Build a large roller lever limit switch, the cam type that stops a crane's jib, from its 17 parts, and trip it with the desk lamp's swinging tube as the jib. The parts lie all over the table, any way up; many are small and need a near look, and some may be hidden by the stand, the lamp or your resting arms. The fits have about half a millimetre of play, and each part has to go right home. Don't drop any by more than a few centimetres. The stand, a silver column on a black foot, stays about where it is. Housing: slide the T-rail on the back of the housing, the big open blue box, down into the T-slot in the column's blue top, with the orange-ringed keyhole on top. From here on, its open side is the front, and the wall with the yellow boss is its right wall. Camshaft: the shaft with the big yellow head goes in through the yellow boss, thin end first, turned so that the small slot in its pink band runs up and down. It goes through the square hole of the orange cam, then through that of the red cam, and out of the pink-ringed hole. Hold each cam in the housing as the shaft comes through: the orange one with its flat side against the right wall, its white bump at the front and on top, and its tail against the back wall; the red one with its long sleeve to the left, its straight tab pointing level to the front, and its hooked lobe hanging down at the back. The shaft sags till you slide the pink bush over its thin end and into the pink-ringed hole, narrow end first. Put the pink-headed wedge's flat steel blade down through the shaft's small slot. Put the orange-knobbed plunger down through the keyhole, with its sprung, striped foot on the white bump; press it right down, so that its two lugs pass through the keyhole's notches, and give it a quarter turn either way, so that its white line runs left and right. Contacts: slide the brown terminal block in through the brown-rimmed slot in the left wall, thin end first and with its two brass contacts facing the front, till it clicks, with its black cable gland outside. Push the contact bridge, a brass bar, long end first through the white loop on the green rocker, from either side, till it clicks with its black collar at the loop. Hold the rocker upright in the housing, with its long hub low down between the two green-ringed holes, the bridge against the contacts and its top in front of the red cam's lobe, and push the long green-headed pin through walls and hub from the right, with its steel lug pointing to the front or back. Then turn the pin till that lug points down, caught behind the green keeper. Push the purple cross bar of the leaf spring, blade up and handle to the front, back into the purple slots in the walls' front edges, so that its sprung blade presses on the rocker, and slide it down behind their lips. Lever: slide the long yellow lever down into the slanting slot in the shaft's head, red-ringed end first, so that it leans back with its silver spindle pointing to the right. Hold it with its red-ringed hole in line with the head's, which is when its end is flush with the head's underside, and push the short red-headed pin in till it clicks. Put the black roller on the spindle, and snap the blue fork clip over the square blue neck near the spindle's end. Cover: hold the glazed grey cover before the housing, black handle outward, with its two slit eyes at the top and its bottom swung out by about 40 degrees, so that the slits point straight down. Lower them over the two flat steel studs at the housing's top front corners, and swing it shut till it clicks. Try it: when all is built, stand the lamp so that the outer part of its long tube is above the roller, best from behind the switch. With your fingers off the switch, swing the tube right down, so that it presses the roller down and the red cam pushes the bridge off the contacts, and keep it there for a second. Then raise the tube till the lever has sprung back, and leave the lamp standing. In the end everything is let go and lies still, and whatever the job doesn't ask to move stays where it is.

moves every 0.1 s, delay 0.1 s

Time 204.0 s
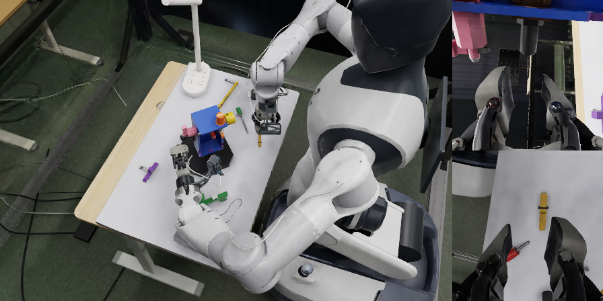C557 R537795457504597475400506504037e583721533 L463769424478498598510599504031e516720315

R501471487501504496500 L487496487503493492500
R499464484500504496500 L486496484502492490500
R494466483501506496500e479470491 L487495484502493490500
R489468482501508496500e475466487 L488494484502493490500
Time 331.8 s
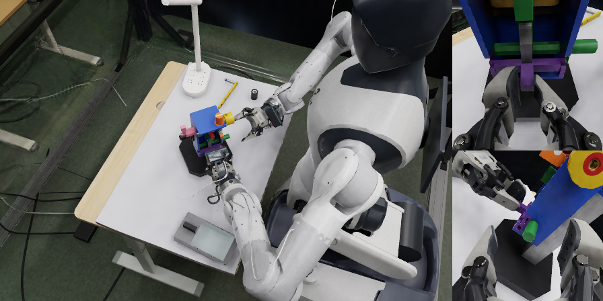C557 R509774443423494437450444566069e609742533 L489784430461517590592501540014e528729308

L500500500495500498490
L500501500496500499490
L500502500497500499490
L500503500
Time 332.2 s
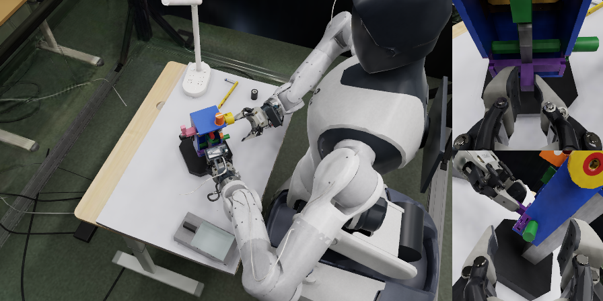C557 R509774443423494437450444566069e609742533 L489785430461524589592501539014e527728308

L500504500498500499490
L500503500
hold
hold
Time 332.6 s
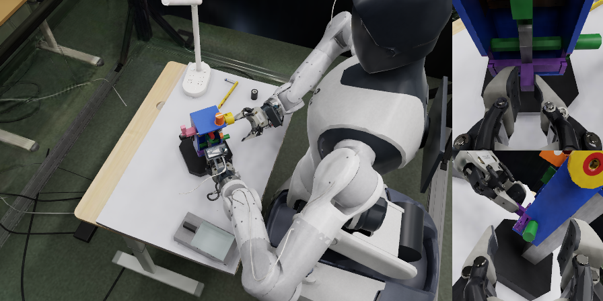C557 R509774443423494437450444566069e609742533 L489785430462526589592501539014e527728308

hold
L500501500499500500514
L500501500499500500509
L500501500500500500507
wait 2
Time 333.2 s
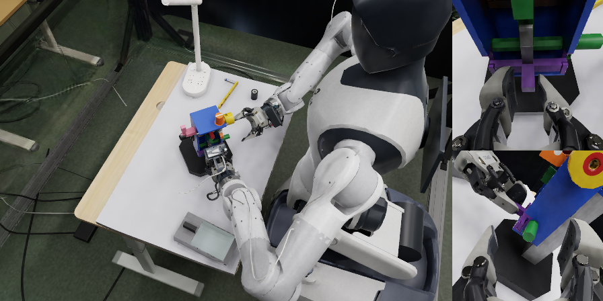C557 R509774443423494437450444566069e609741533 L489785430461526588592502540022e527728308

hold
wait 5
R498504510504501493461 L503498493
R496509521509502486461 L506496486
R494507526510502485472 L507495482
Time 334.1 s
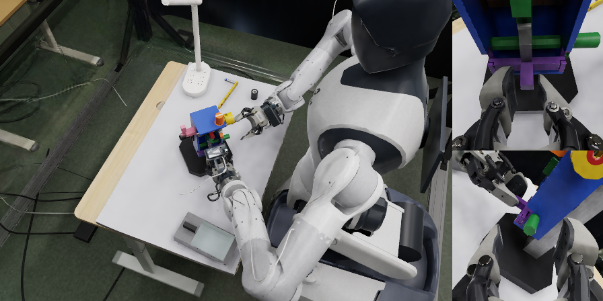C557 R509776446422503437446445564048e610740534 L489785428462526589592501540022e528727307

R493504526510501486491 L508495483
R494504522508501488500 L494488485498499498533
R494502519507501490500 L481480487495498497533
R495503516506501490500 L471472488495497498522
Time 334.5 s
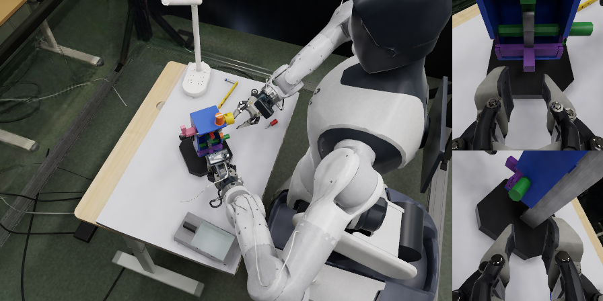C557 R507780455424527441436449558030e613732537 L490783422462530588592499540041e530721302

R496500511504501495500 L480479493498498500506
R496501511504500495500 L479480494497498499500
R497505513506500491500 L476479493494497496500
R494503518507502490500 L468471491494496498500
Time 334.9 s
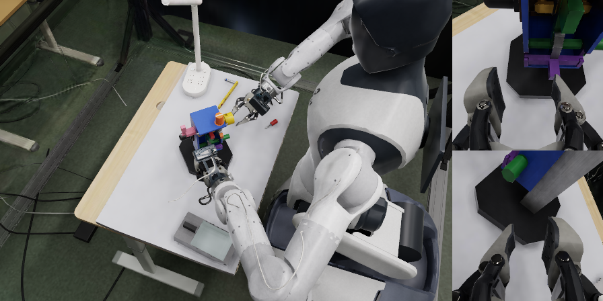C557 R506782460428540444431453555030e613730538 L481775419461537584590498543054e530715300

R495500512504501495500 L480479495497498499500
R496501511504500495500 L479480495496497499500
R497505514505501491500 L475480493494496496500
R494504517506501490500 L468472493493496497500
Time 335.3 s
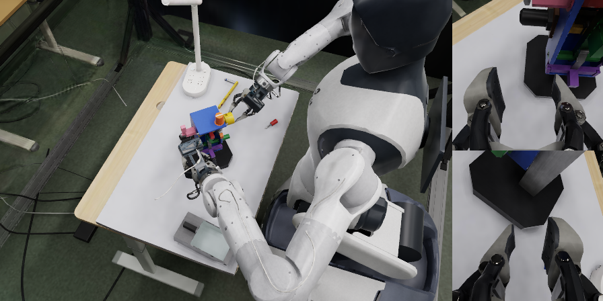C557 R505784466433553448426458553030e612728539 L473768416459545579588496547054e529711299

R495501511504500495500 L477480495496497499500
R494501511505501495500 L476479497496497498500
R496504513506501491500 L474480496493496495500
R494503516506501490500 L466471496492495496500
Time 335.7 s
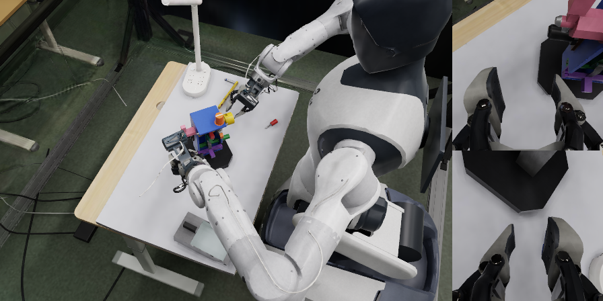C557 R504787472440566454422464550030e609727539 L462761413459556572585495552054e527709301

R495501511504501495500 L477480498496497498500e492504508
R495502511504501495500e492504498 L476480500496496498500e489505511
R496505514505500491500 L474482499492495494500
R494505517506501490500 L467472501491494495500
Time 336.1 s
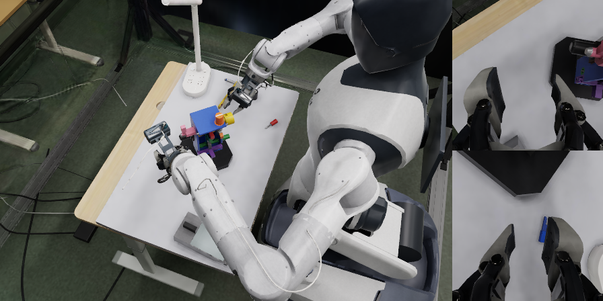C557 R503788476446574459419468549030e605727538 L454755412459564565582495557054e522709305

R493504518507501489500 L467470504491494495500
R494504518507501489500 L469471507491494494500
R493504517506501491500 L472473508492494494500
R495506517506501490500 L474473511492494494500
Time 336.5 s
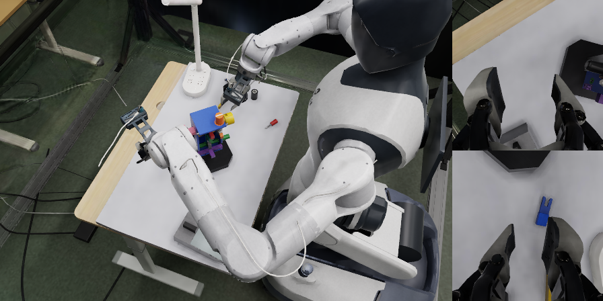C557 R502791483459585467415477548030e598727537 L442746414461577551577496564054e512708318

R495506518507501489500 L475473514491494494500
R494505517507501490500 L476473515492494495500
R494505516506501490500 L481474518492494494500
R495506516506501490500 L484475522492495494500
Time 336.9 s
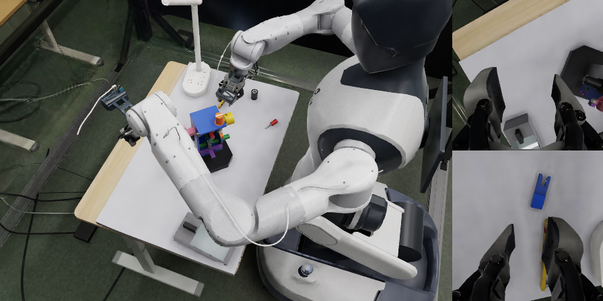C557 R501794491474594477413487547030e590726535 L433736419466587536571498571054e502701337

R495505516506501491500 L487475524493495495500
R497503510504501494500 L491482515495496497500
R496504512505501492500 L495491505498498499500e500481514
R496506515506501489500 L498497499e501485500
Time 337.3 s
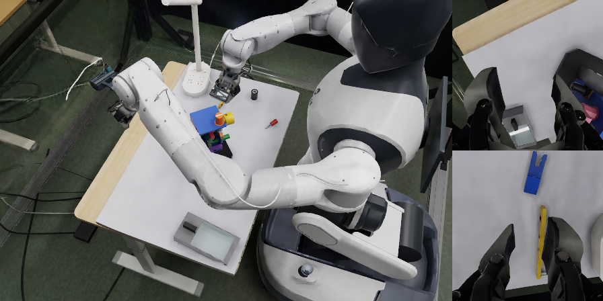C557 R500796497485598485412494548030e582724532 L430730427470591530568498573054e499694351

R495505516506501490500 L497499495
R497503510504501495500 L498499497
R497503507503500496500e488487495 L499499498
R498503507503500495500e485484494 L499498499e501490498
